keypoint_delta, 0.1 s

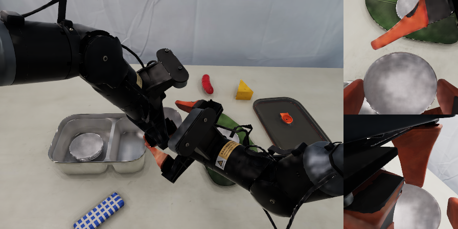R -3 339 309, -70 21 68, 57 -40 72, 96. L -13 332 312, 37 87 31, 45 13 -88, 78. Camera 485, 1 70 71, 100 -2 0

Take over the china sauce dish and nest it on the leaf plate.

R500500500502498504497501497 L500500500494498511506501489
